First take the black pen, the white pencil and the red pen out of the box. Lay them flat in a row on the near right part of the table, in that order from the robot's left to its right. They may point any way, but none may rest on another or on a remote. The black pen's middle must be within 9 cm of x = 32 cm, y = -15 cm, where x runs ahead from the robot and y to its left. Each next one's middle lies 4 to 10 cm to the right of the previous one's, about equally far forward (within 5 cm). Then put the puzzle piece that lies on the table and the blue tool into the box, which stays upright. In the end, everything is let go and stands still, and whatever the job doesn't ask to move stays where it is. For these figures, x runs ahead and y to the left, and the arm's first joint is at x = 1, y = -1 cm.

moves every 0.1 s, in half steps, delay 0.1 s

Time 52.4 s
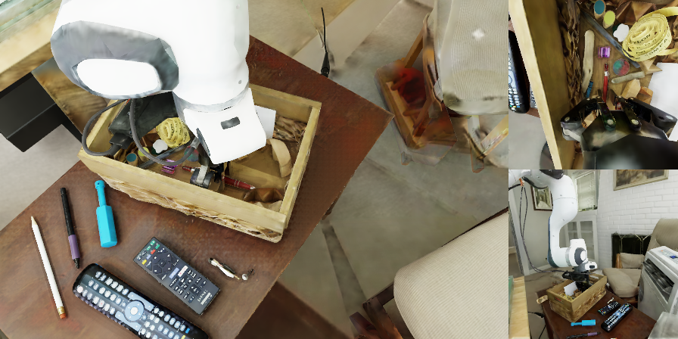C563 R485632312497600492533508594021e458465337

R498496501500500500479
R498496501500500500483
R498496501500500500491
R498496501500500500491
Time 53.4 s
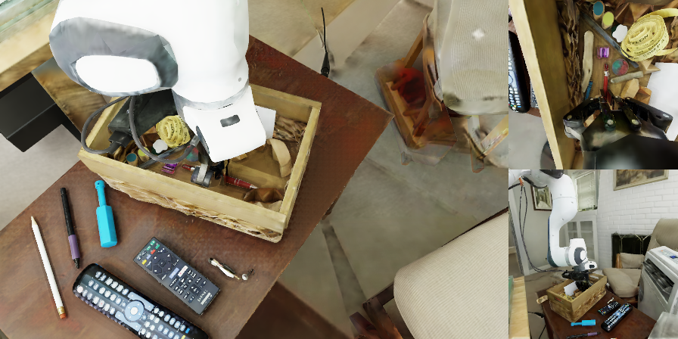C563 R485631312498600492533508594010e458465337

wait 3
R499498498
R499496498
R499492498
R500488500
R500486500
R497486500
R497490500
R496494501
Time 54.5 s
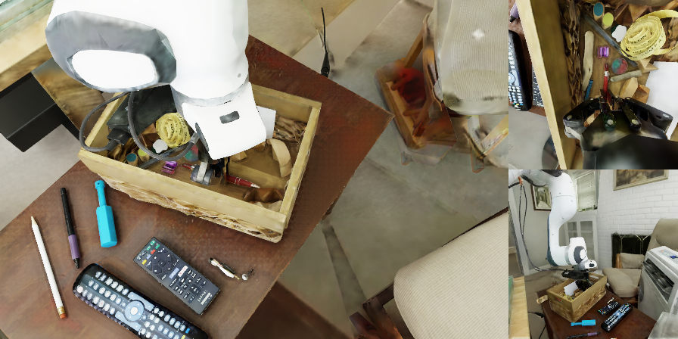C563 R485629312498600492533508594010e457463337

R496496501
R496498498
R496498498
hold
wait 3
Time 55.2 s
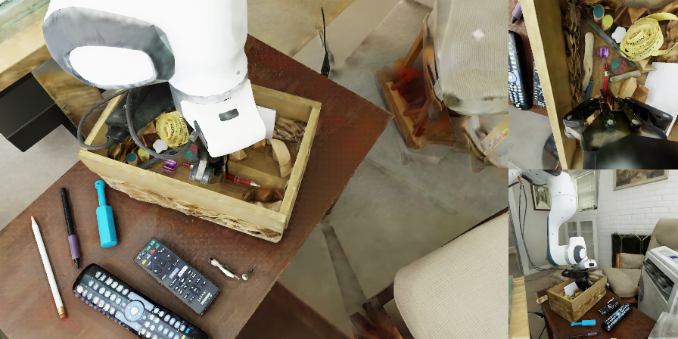C563 R485629312498600492533508594010e457463338

hold
hold
hold
hold
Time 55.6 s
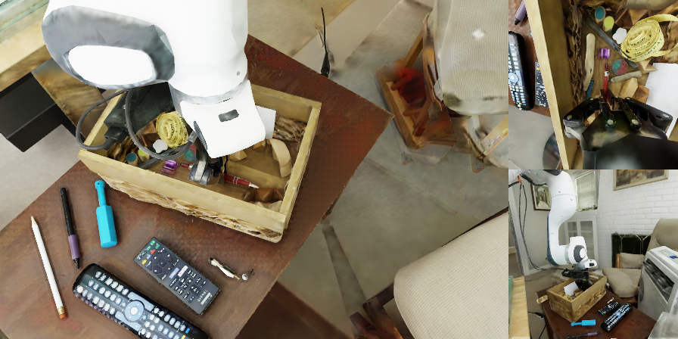C563 R485628312497600492533509594010e457462337

R503502503
hold
hold
hold
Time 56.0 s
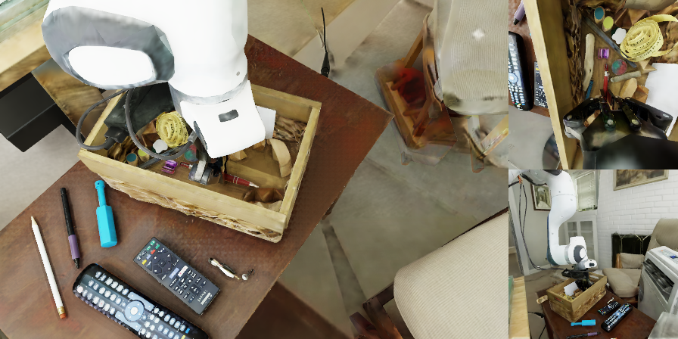C563 R485629312497600492533508594010e456462337

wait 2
R502490499
R502478499
R502448499
R498422501
R490382498
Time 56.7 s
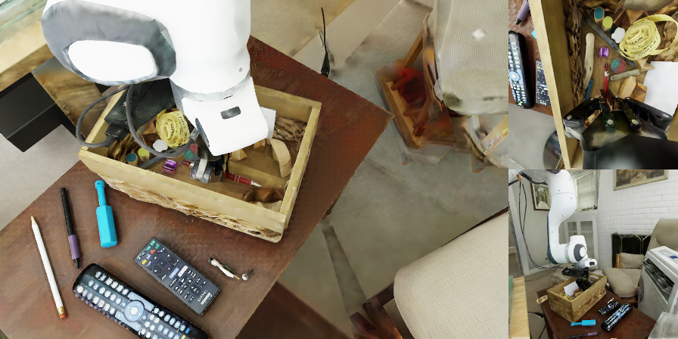C563 R486625312497600492533508594010e452458337

R480350496500502500491
R446338478500510500491
R413338461502518499491
R374372443503524497491
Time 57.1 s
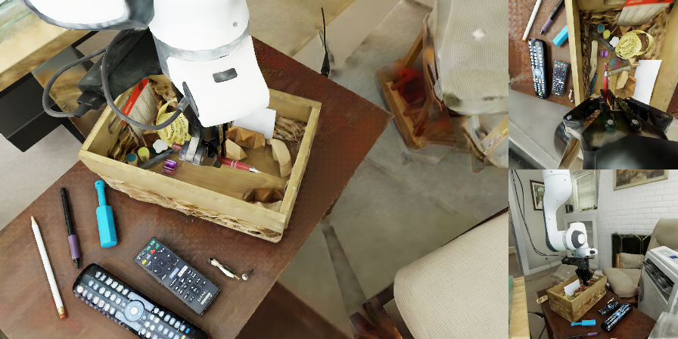C563 R484608309497600492535508593010e441446338

R349406433503528497491
R338446426505532496491
R339474425505536496491
R347498421506538495491
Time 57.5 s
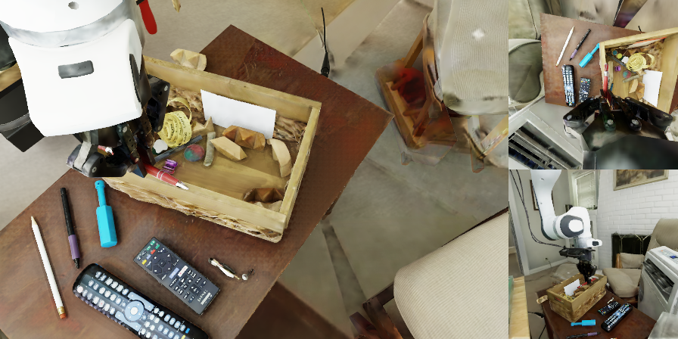C563 R462594297496600495549507587010e421434339

R354512418505538493491
R361526414502538493491
R364538411501538492491
R372562410501536492491
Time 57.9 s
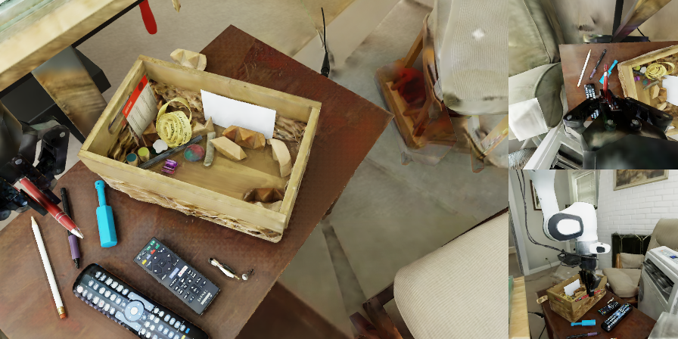C563 R434595285495600500566503575010e410434334

R376582404499534490491
R396610408498528491491
R412634415496524493491
R448646434498516494491
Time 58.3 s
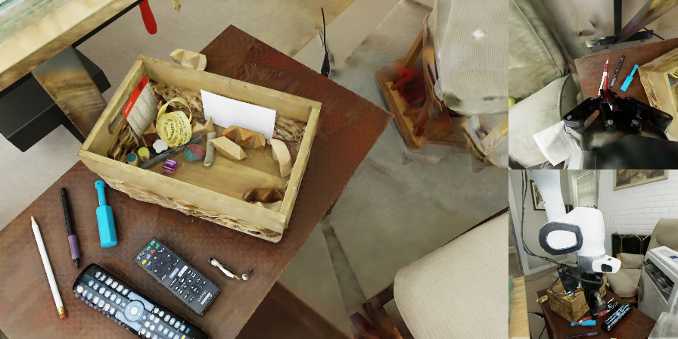C563 R414605275498600502577501564010e403441322

R472648450496510495491
R496634461495506497491
R504616468495504497491
R505594472494502500491
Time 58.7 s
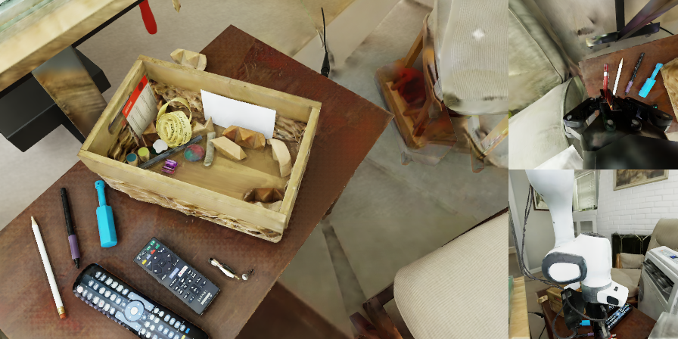C563 R410622272500600503580498560010e401454309

R503576473493502501491
R502558475493500501491
R500548476493500501491
R500538479493502501491
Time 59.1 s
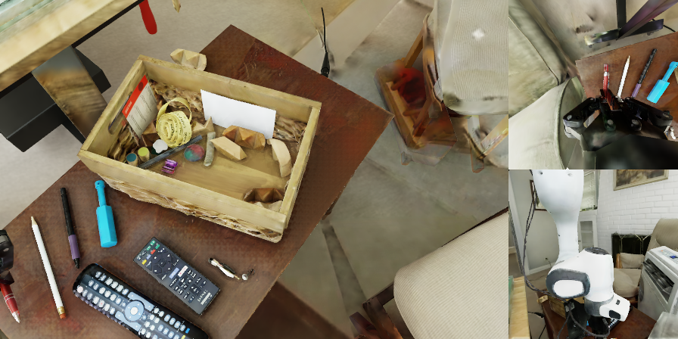C563 R411629271500600504580498561010e402461304

R499532480493502501491
R499526480493502501491
R498524483493502501491
R498522483493502501491
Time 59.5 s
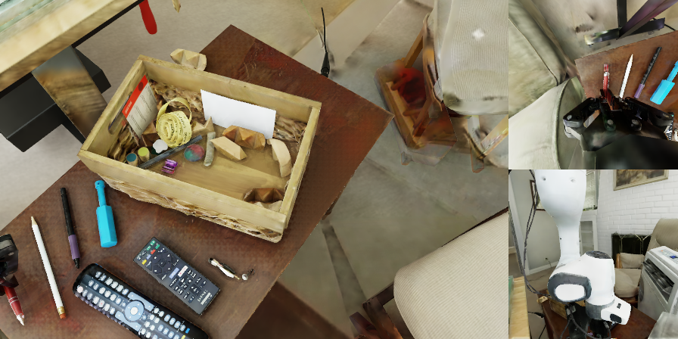C563 R411631271500600504580498560010e402463303

R498520483493502501491
R498520483493502501491
R500518484493502501491
R498518489493500501491
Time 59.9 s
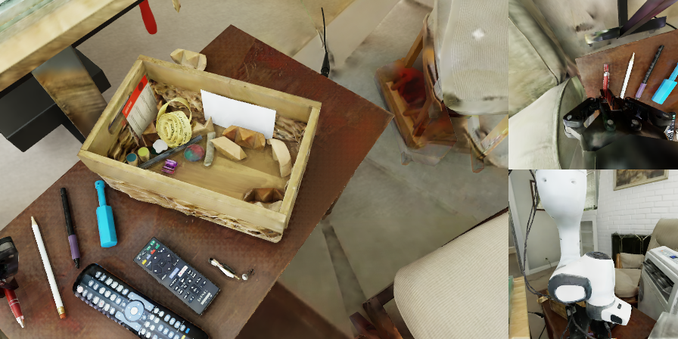C563 R410632270500600503580498560010e402464302

R500514494
R502508496
hold
R500496497
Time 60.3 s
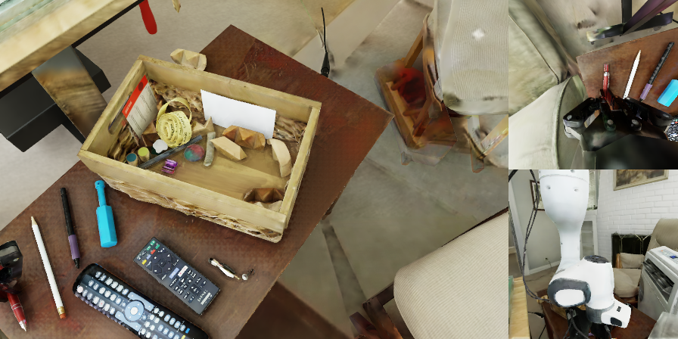C563 R411634269500600500579500561010e404467301

R499494498
R498494501
R500494503
R500494503
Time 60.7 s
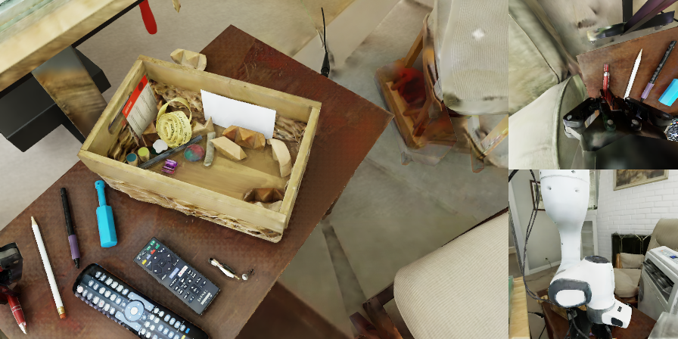C563 R410634268500600500580500561010e404467301

R500494503
R500494503
R501494504
R501494504
R501494504500500500514
R501496504501500502512
R501478504503500500512
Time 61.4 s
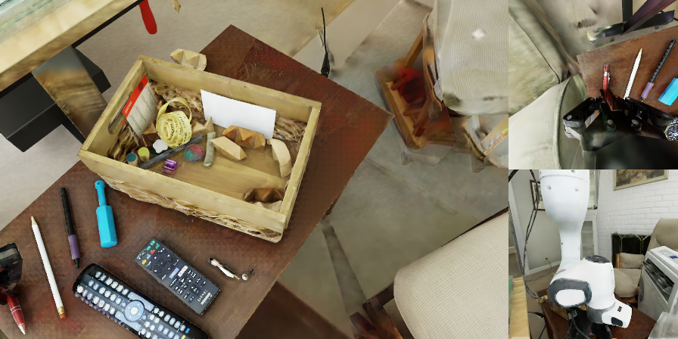C563 R410634268500600500580500560014e404466301

R501460504
R505424512
R508394522
R526368554504494502500
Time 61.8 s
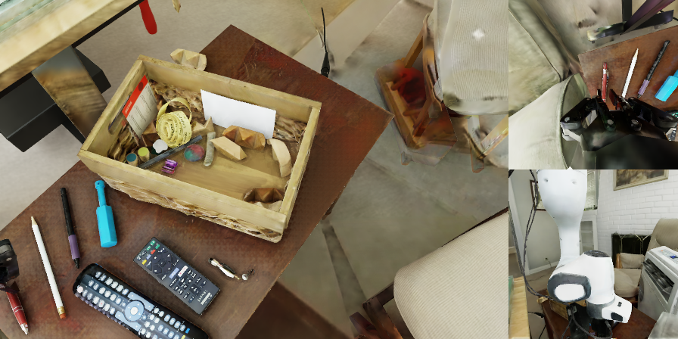C563 R411627268500600499580501560022e404459306

R540354582505490503500
R558362619507486505500
R572374641507482505500
R583394656507480505506
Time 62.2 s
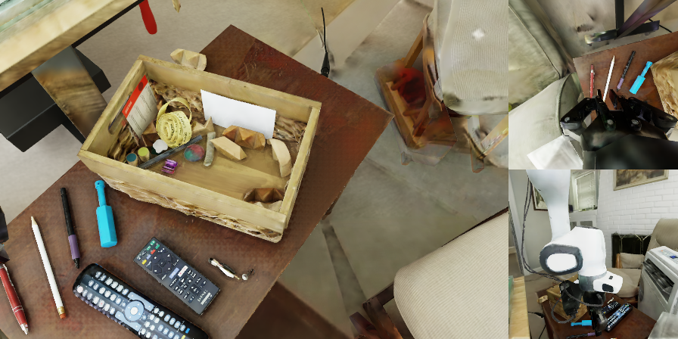C563 R419609280500600500577500564022e406444319

R585410662508478506506
R585426662507476508507
R584436657507476508500
R584446655504474507506
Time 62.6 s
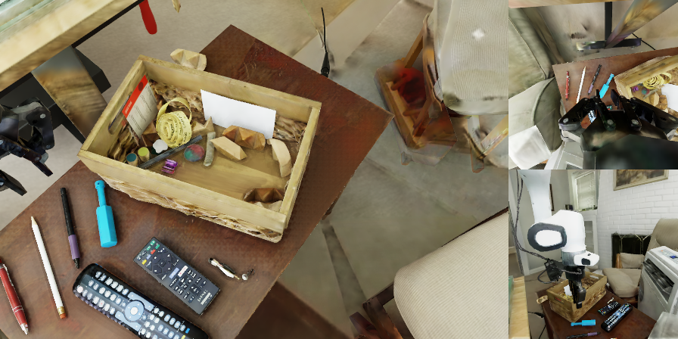C563 R433599304497600504569499572031e411432337

R584452652504474507500
R586460651502474509505
R587466649502474509500
R589476648502474509505
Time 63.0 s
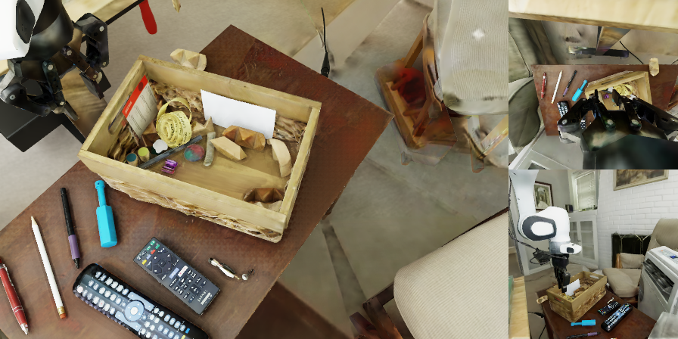C563 R444595325494600506560499580036e414428349

R592484648501474507500
R592500648501476507500
R590516649501478507500
R587540642504480507500
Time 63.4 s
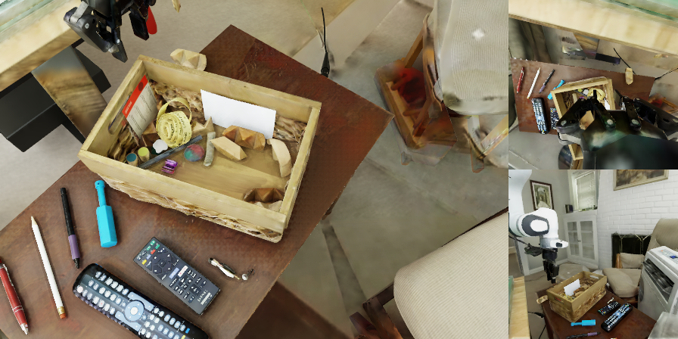C563 R458593352490599505548500588041e420427359

R584564636504480507500
R571596616505484509500
R561620598507486508500
R545632570505490506500
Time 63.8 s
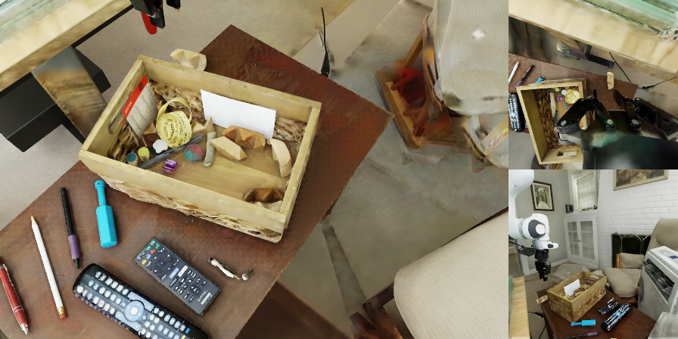C563 R466600371487599504539501592041e433432362

R531636547504492505500
R520620525503494503500
R516604512
R517582504
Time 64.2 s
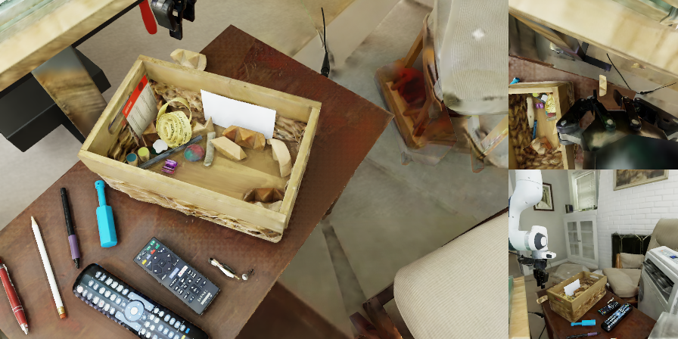C563 R467613377485599506537500593041e450443363

R517564501
R517548498
R516538500
R516528500
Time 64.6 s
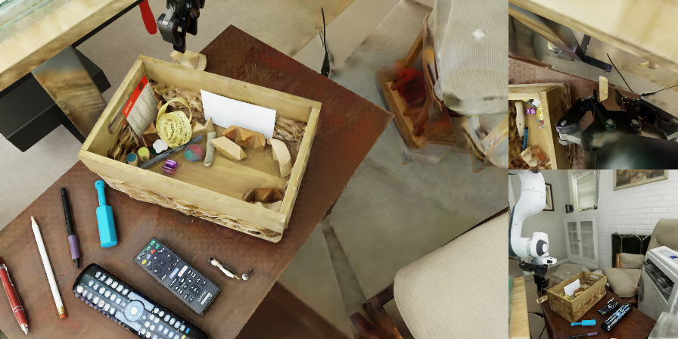C563 R467621377485599506536500593041e457450365

R516524500
R516520500
R516518500
R513518499
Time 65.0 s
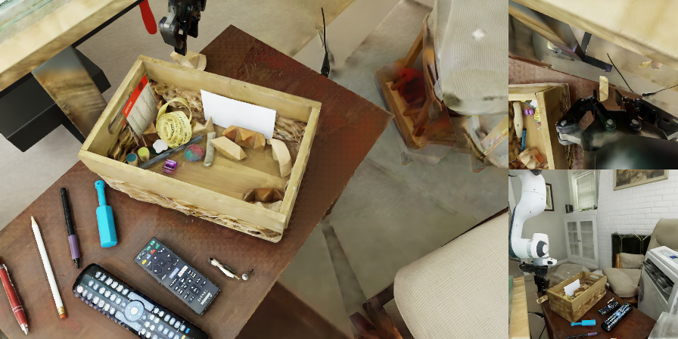C563 R467621377485599506536500593041e459452365

R513518499
R511516501
R508514501
R504508502
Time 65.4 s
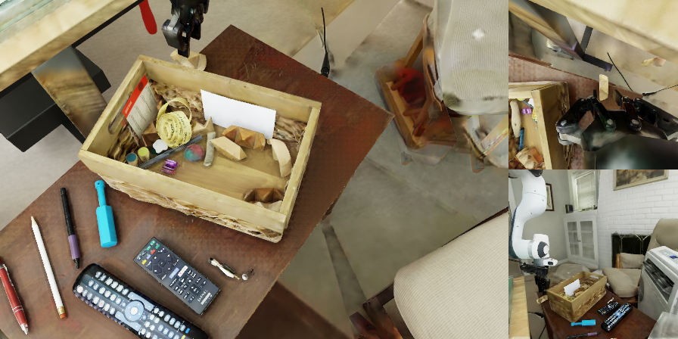C563 R469623377485599506535500594041e460453366

R502504499
hold
R499496498
R500494500
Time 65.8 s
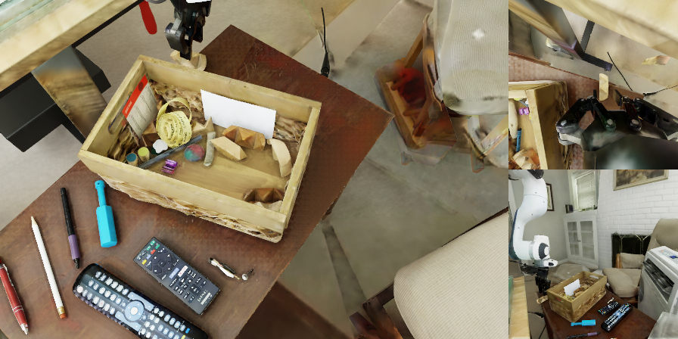C563 R469624377485599506535500594041e461455366

R498494501
R498494501
R498494501
R498494501
R498494501
R498494501
R495510504
R489526509
R487538509
R485550507
R487552503
R494550500
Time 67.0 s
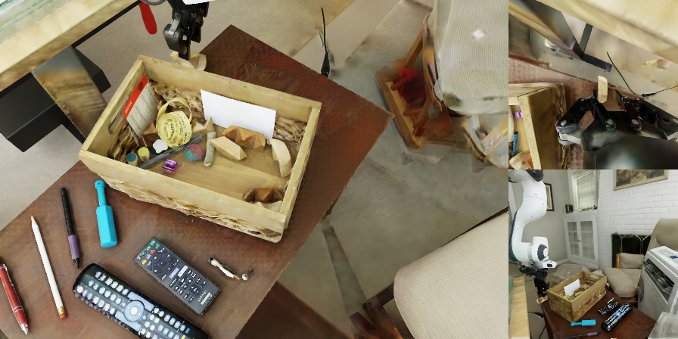C563 R467627379486599506535499594041e463457368

R500544497
R502538496
R503530495
R502526496
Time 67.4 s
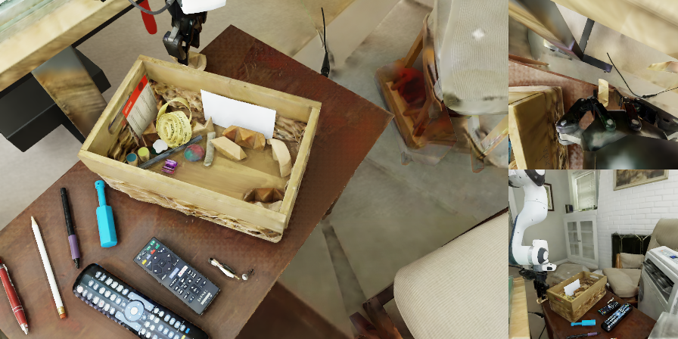C563 R467630379485599506535499594041e466461369

R502522496
R502520496
R502518496
R503518495
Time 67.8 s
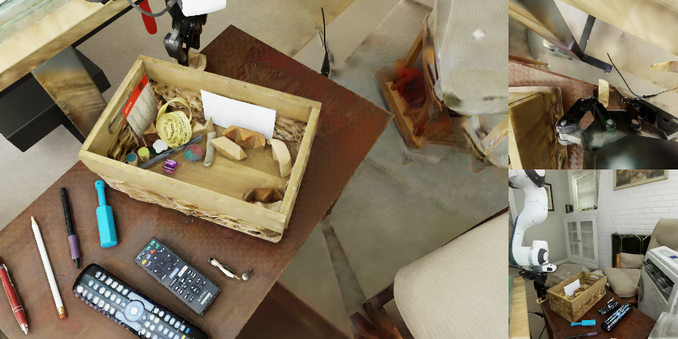C563 R467631379486599506535499594041e466462370

R502516496
R500512497
R500508497
hold
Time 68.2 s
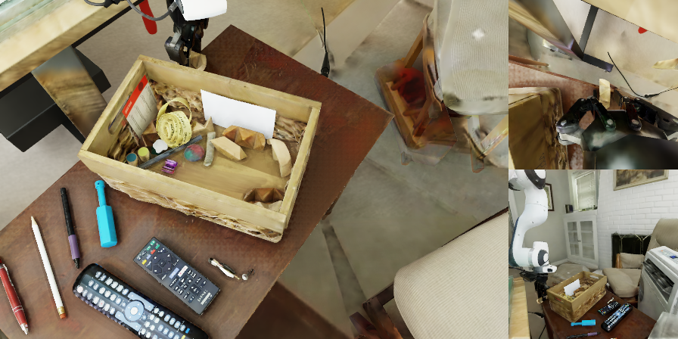C563 R467633379485599506536500593041e467464370

hold
hold
R500496500
R500496500
R500496500
